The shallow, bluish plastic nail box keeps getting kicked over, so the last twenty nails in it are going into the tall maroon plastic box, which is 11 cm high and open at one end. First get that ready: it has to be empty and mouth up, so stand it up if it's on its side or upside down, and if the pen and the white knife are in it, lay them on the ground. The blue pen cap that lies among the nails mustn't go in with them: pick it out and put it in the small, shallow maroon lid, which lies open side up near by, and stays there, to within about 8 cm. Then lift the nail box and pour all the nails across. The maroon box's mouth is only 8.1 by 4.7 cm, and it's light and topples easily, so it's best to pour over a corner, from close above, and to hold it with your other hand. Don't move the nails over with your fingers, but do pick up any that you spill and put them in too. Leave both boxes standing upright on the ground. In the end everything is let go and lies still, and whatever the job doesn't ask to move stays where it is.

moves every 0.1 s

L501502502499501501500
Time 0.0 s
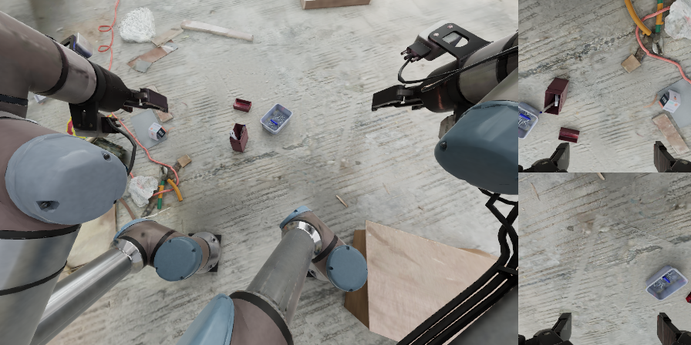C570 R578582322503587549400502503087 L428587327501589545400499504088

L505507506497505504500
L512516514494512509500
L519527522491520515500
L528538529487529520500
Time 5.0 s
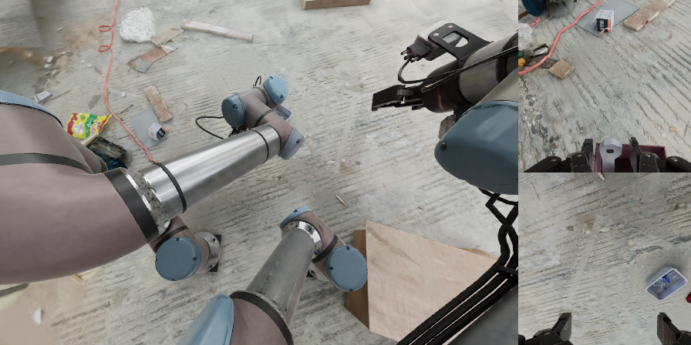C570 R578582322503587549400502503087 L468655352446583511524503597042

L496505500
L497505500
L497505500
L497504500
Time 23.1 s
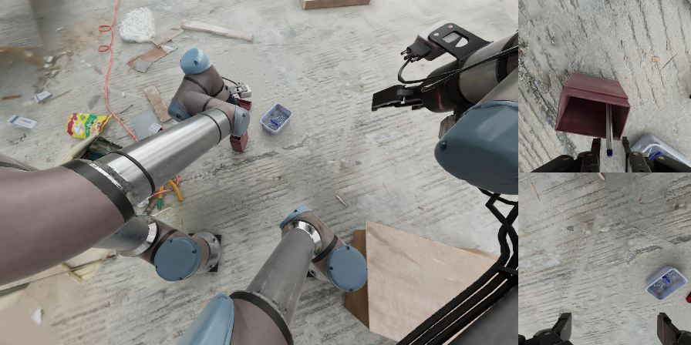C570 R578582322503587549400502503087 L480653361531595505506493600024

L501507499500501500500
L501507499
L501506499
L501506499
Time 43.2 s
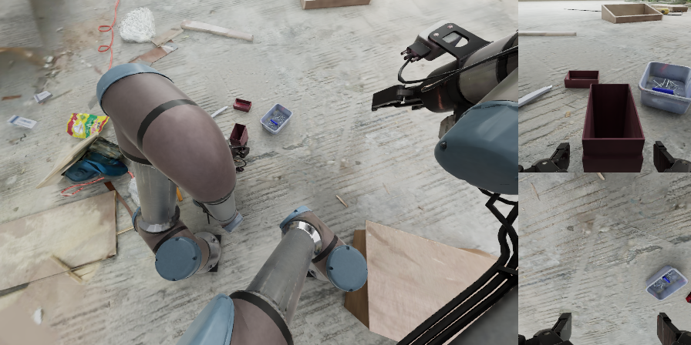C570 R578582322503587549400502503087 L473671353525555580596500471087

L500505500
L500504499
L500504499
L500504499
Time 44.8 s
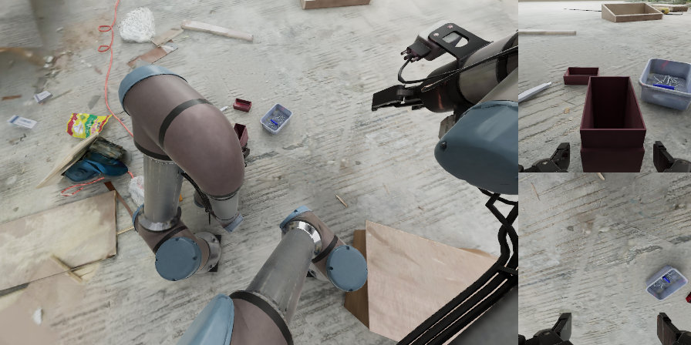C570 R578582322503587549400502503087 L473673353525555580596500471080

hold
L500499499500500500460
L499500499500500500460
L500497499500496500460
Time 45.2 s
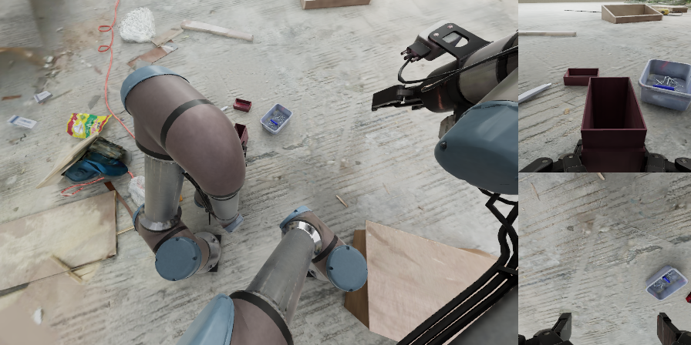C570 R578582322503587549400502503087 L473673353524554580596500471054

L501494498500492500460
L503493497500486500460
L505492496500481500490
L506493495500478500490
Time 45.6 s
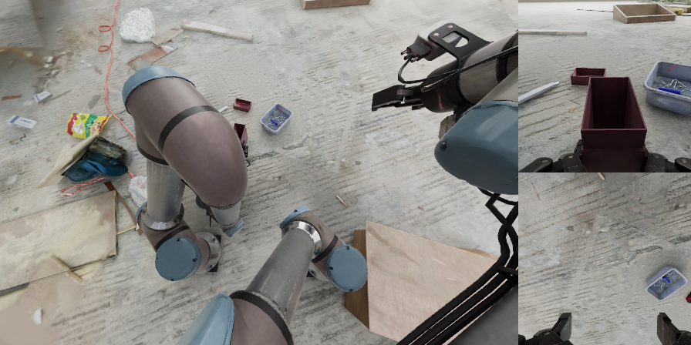C570 R578582322503587549400502503087 L473672352516555582598500480054

L507493494500476500490
L506494495501479500490
L506495495501479500490
L505497495501480500490
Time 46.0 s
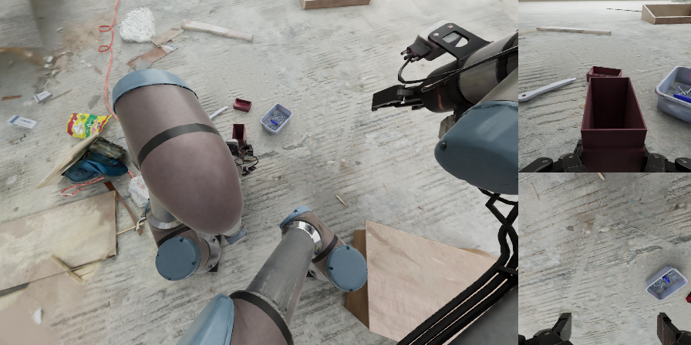C570 R578582322503587549400502503087 L475671351500555584600501499054

L505498496501481500490
L505498497501485499490
L505499497501486499490
L504499497501487499490
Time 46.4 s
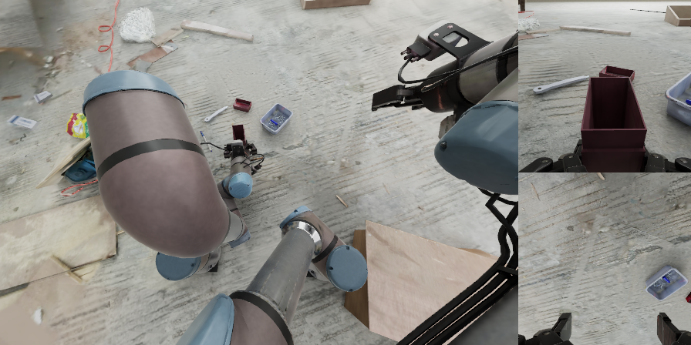C570 R578582322503587549400502503087 L476671350489555583599500513054

L504500497500487500490
L504500498500488500490
L504500498500488500490
L503500499500491500490
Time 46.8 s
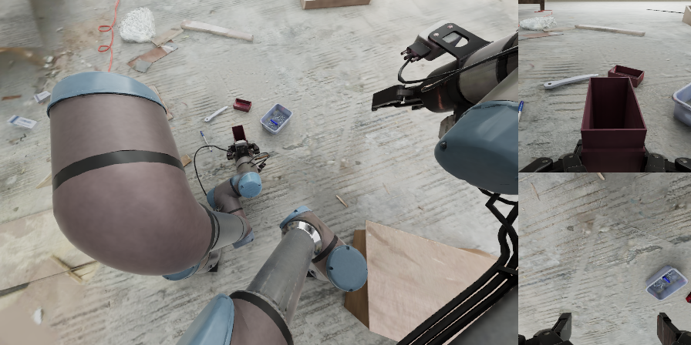C570 R578582322503587549400502503087 L476671349480555581597501523054

L503500499500493500490
L502501499500494500490
L502502499500495499490
L502502499500494499490
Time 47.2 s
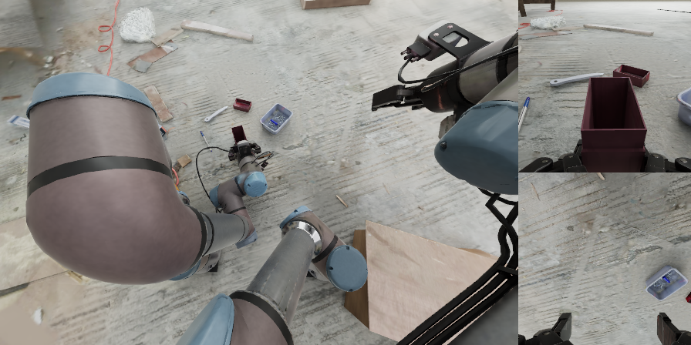C570 R578582322503587549400502503087 L477672349476555580596501529054

L502502499500494499490
L502502499500494500490
L502502499500494500490
L502503499501495500490
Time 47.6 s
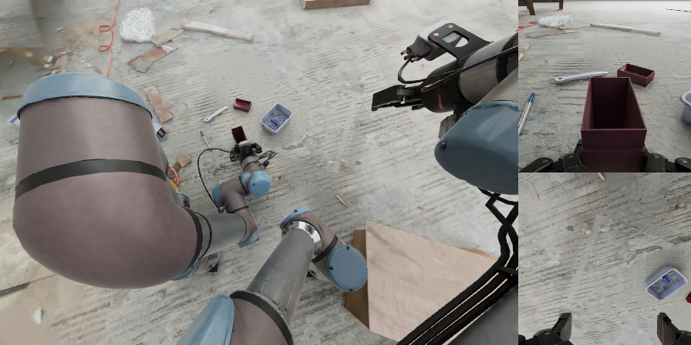C570 R578582322503587549400502503087 L477673348472555579594501533054

L502503499501495500490
L502502499501496500490
L502501499
hold
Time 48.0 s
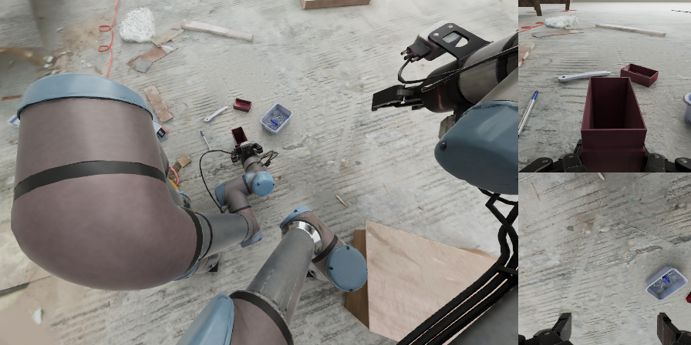C570 R578582322503587549400502503087 L477673348469554578593500536054

hold
hold
hold
hold
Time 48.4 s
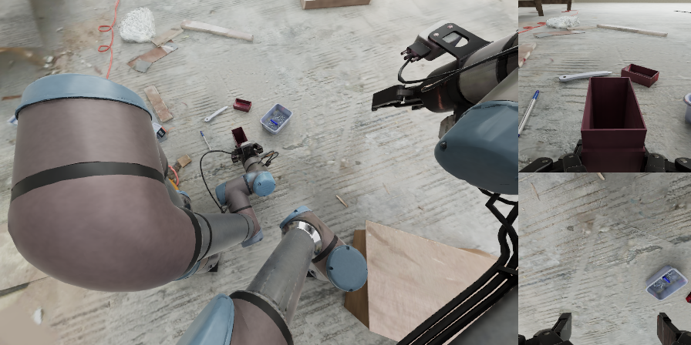C570 R578582322503587549400502503087 L478673348468554578593501537054

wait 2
R500501502
R500504510498497500500
R500510521496494500500
R499518536493489500500
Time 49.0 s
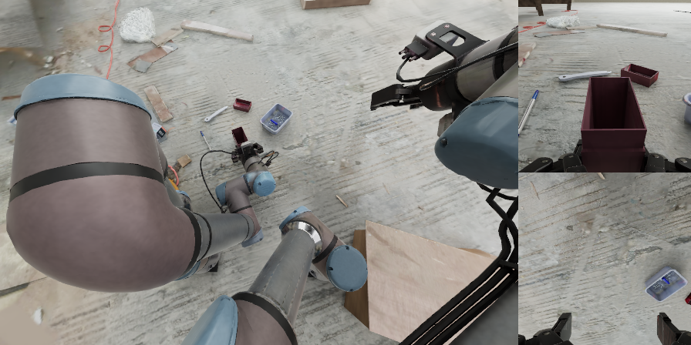C570 R578584325501588548400501500087 L478673348469554578593500537054

R496527552490485500500
R490539568487481500500
R480553583485477499500
R466569595483474498500
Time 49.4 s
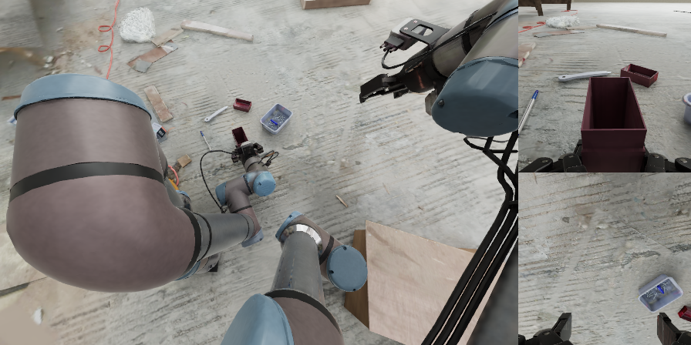C570 R576592339495592539401500486087 L478673348469554578593500537054

R469558576487479498500
R455570580486478496500
R441583581486476495500
R449569564489481496500
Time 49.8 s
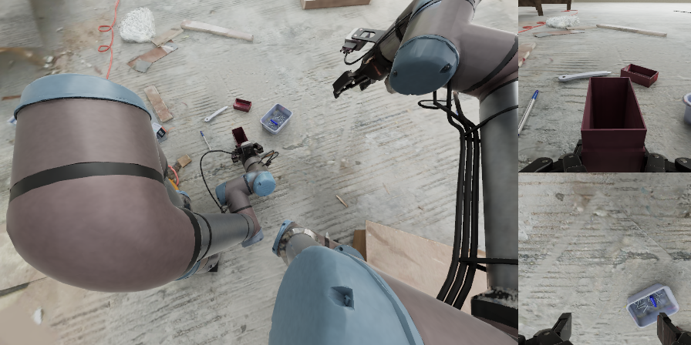C570 R566609359491596526406500467087 L478673348469554578593500537054

R434584567488478495500
R420597565487477493500
R434579550490481494500
R421591548489479493500
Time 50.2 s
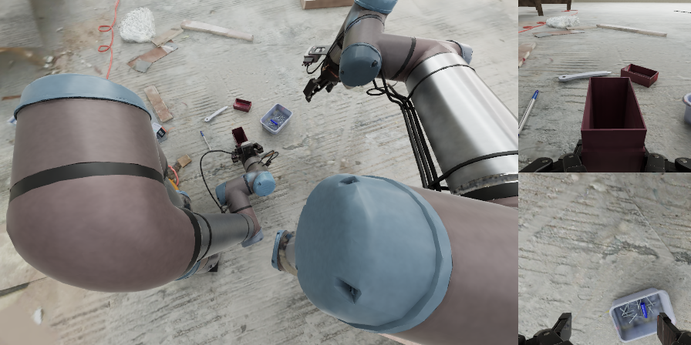C570 R550629374492599514413500450087 L478673348469554578593500537054

R414598541489479493500
R430578530492483494500
R426583525492483494500
R428580518493484494500
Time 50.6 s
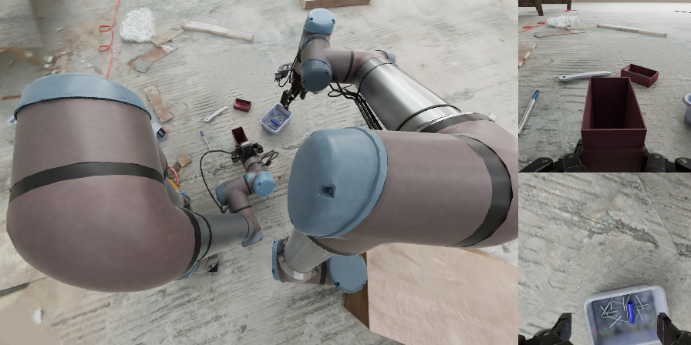C570 R532650383495600505422500438087 L478673348469554578593500537054

R433576513494485494500
R445562509495488495500
R462542505497492496500
R477525503498495498500
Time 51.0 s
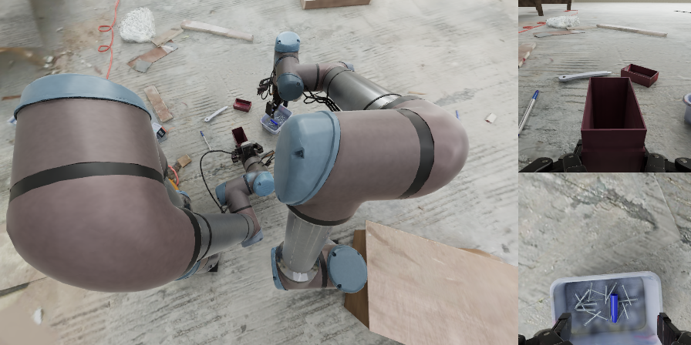C570 R518665385499600501429500430087 L478673348469554578593500537054

R488513502499497499500
R494506501
R497503501
R499502501
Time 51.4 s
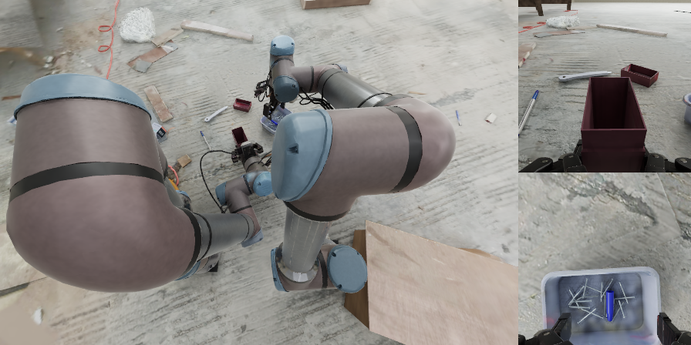C570 R516667386500600500430500429087 L478673348469554578593500537054

hold
hold
hold
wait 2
R500505500500500500460
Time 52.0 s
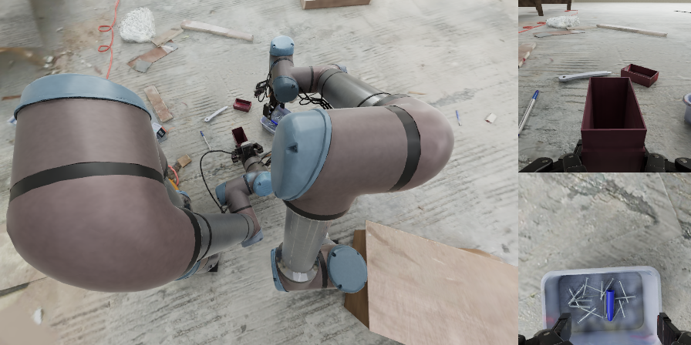C570 R516668386500600500430500428087 L478673348469554578593500537054

R500511500500500500460
R500517500500500500460
R500518499
R500519499500500500460
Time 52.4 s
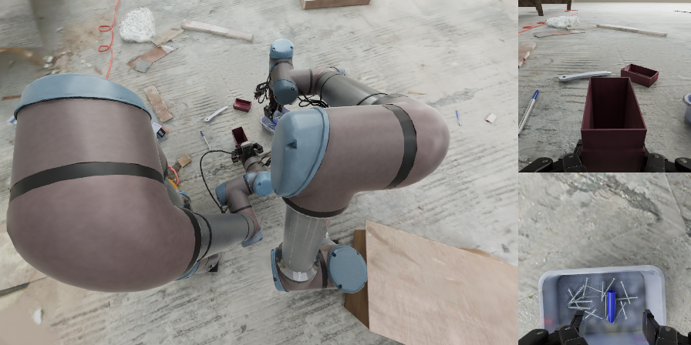C570 R516671386500600500430500428055 L478673348469554578593500537054

R500518499500500500464
R500518499500500500478
R500517499499500500479
R500516499499500500483
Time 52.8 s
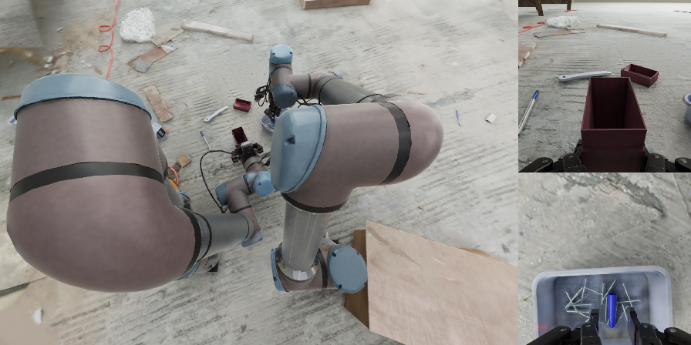C570 R516675386500600500430500428029 L478673348469554578593500537054

R500515499499500500494
R500514499
R500513499
R500510499
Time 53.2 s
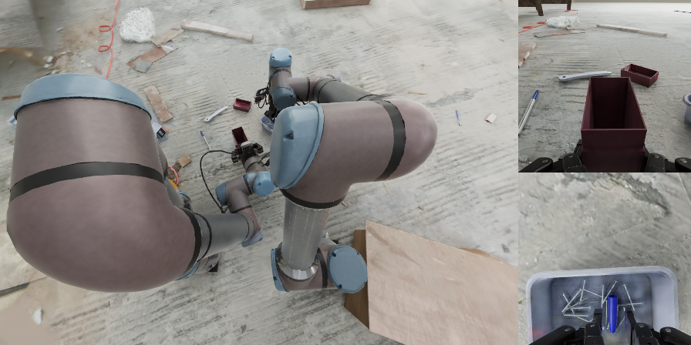C570 R516678387500600500430500428026 L478673348469554578593500537054

R500509499
R500508499
R500508499
R500508499
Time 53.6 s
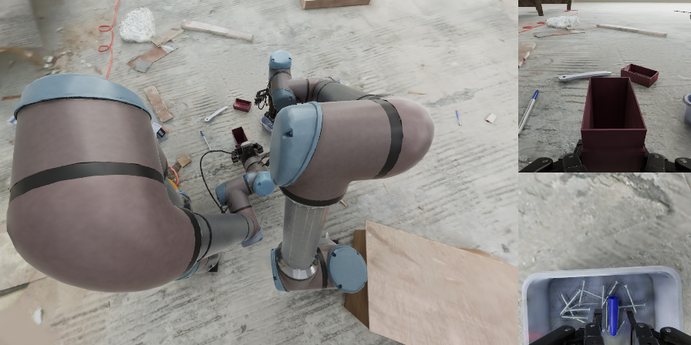C570 R516679387500600500430500428026 L478673348469554578593500537054

R500508499
R500507499
R500507499
R500506499
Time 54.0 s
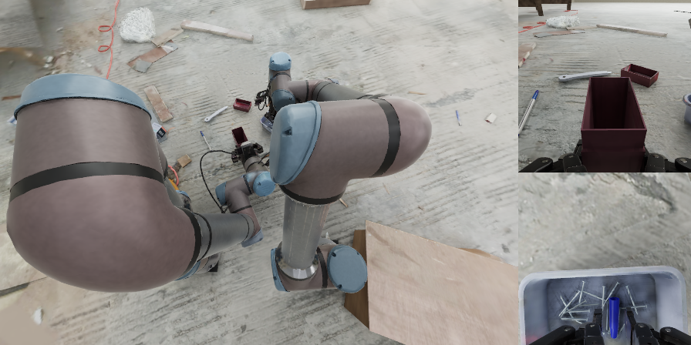C570 R516681387500600500430500428026 L478673348469554578593500537054

R500506498
R500506498
R500505498500499500500
R500505499
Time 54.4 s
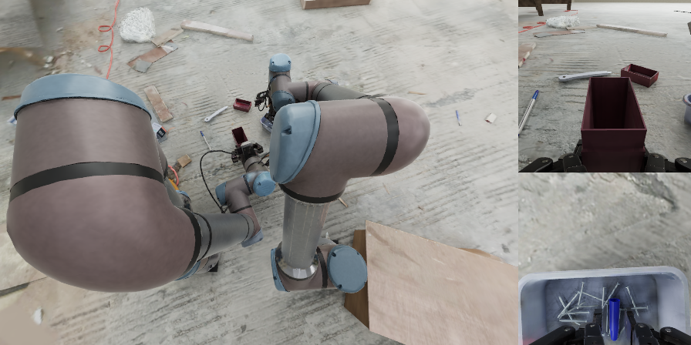C570 R516682387500600500430500428026 L478673348469554578593500537054

R500505499
R500505499
R500506499
R500506498
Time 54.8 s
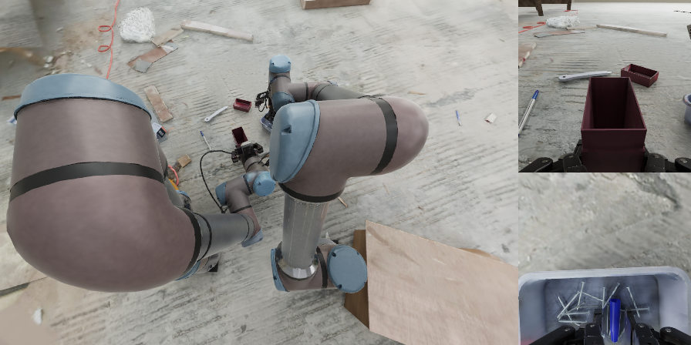C570 R516683387500600500431500428026 L478673348469554578593500537054

R500505498
R500504498
R500503498
R500502499
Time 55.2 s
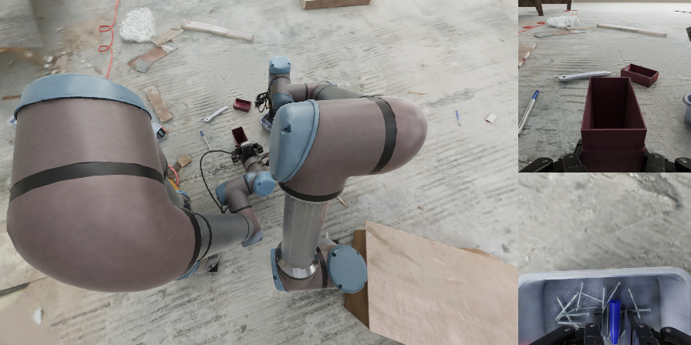C570 R516684387500600500431500428026 L478673348469554578593500537054

R500502499
R500502499
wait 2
R500501499500500500474
R500500499500500500474
R500500499500500500474
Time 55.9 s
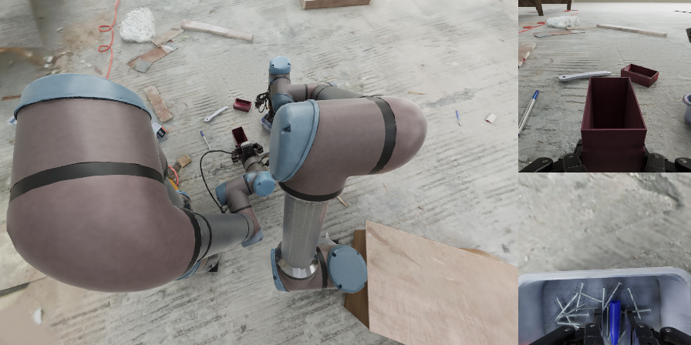C570 R516684387500600500431500428021 L478673348469554578593500537054

hold
R500497498499500500483
R500496498500500500490
R500489499500500500490
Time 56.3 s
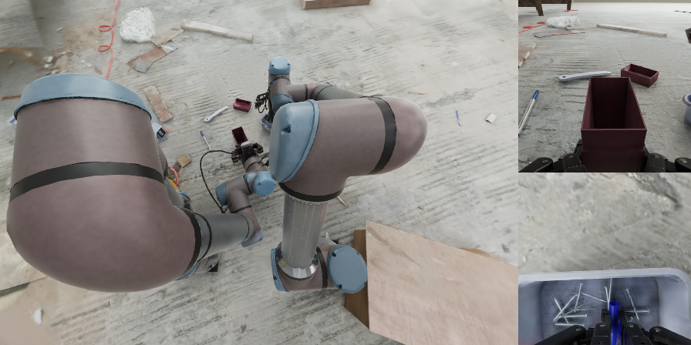C570 R516684386500600500431500428010 L478673348469554578593500537054

R500482499500500500490
R500470500
R500460501
R500450502
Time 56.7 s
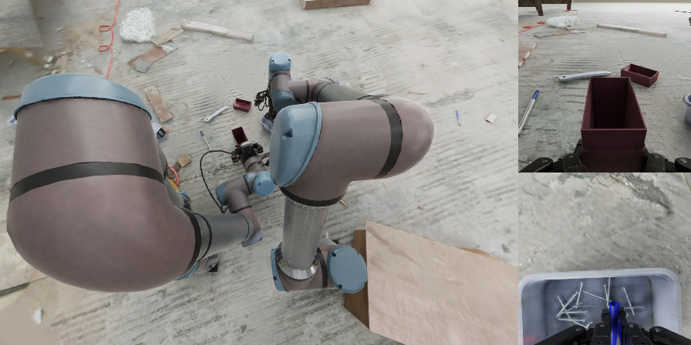C570 R516679386500600499431499428010 L478673348469554578593500537054

R500443502
R500453502
R500466501
R500479501
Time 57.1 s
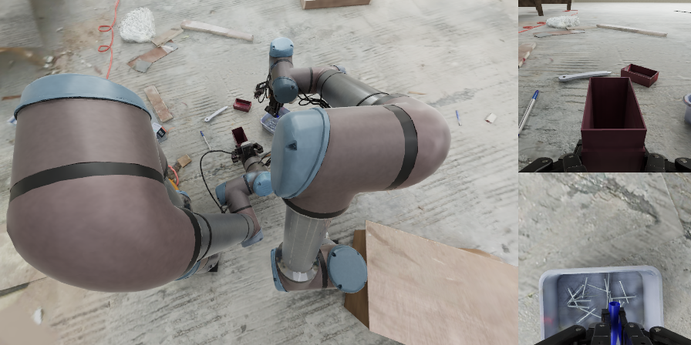C570 R516669386500600499431499428010 L478673348469554578593500537054

R500487501
R500492501
R500494501
R500495501
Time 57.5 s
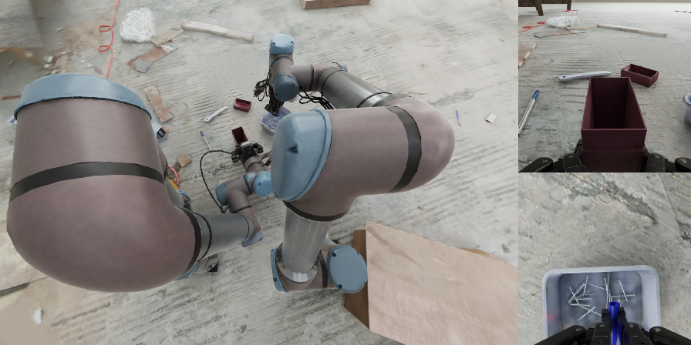C570 R516666386500600500431500428010 L478673348469554578593500537054

R500497501
hold
hold
hold
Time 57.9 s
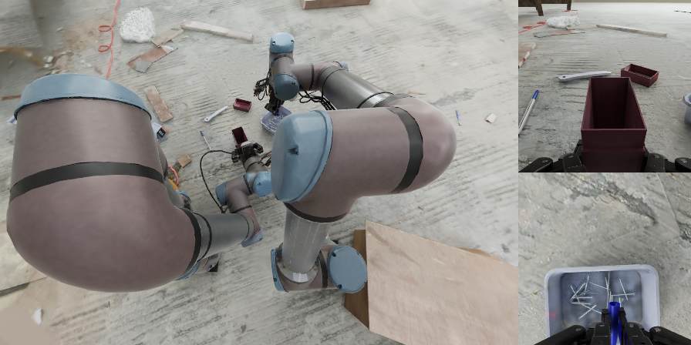C570 R516666386500600500431500428010 L478673348469554578593500537054

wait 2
R496502505500499500490
R485503517500495500490
R468505533500489500490
R447509549499483500490
R428513561499477500490
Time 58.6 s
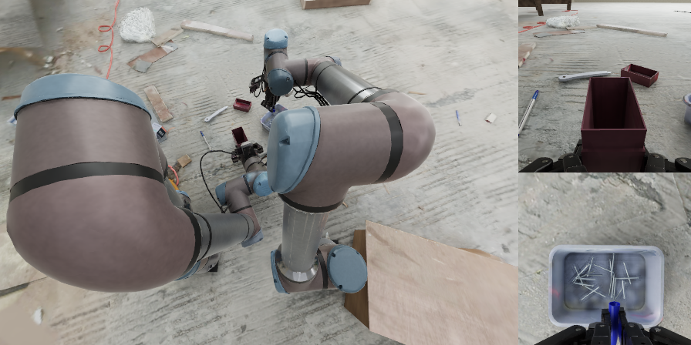C570 R509666393500600500437500423010 L478673348469554578593500537054

R413518566499473500490
R404523563500471500490
R404526555500472500490
R412526543500475500490
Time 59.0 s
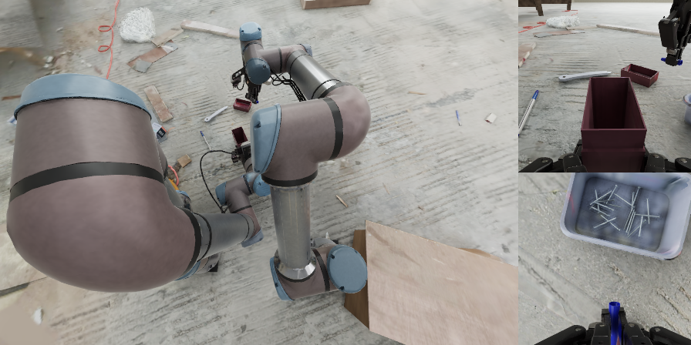C570 R488670409500600500456500410010 L478673348469554578593500537054

R431522529500481500490
R453517517499487500490
R472511509499493499490
R486507504499496499490
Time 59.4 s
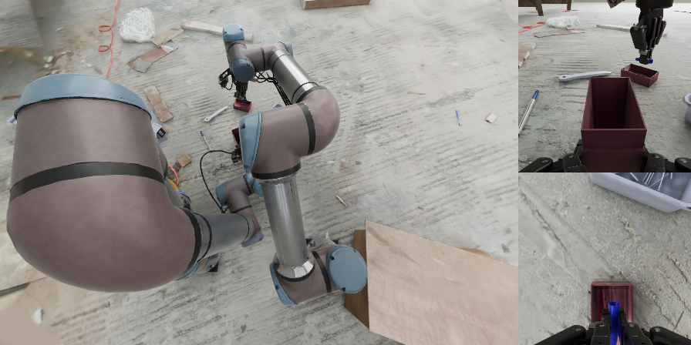C570 R475674415500600500468500405010 L478673348469554578593500537054

R493505501
R497504500
R498503500
R499503500
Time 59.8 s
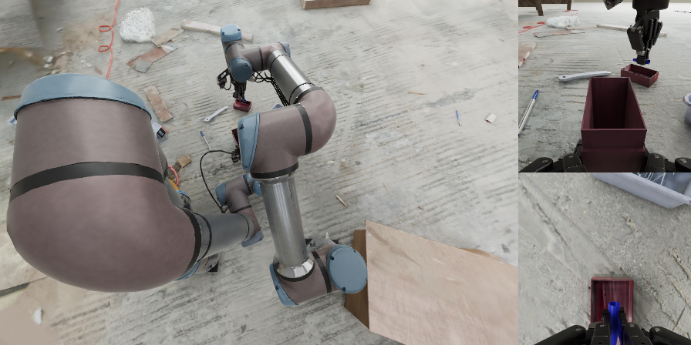C570 R474675415500600500469500405010 L478673348469554578593500537054

R500502500
hold
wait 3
R501503500
R500506500
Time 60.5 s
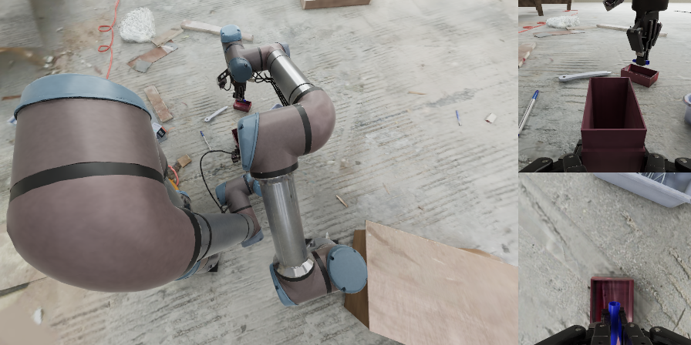C570 R473676415501600499469500405010 L478673348469554578593500537054

R500509500
R500510500
R500511500
R500511500
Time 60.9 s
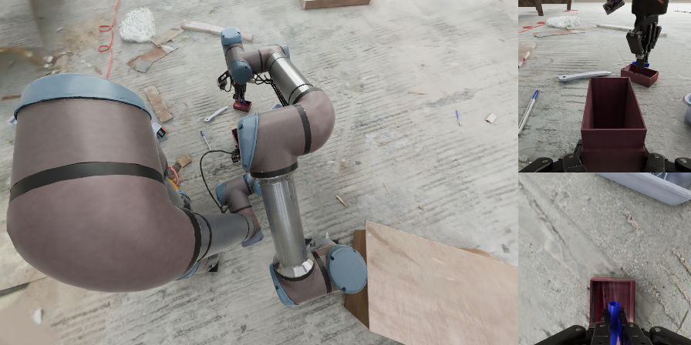C570 R473678415500600500469500405010 L478673348469554578593500537054

R500510500
R500509500
R500508500
R500508500
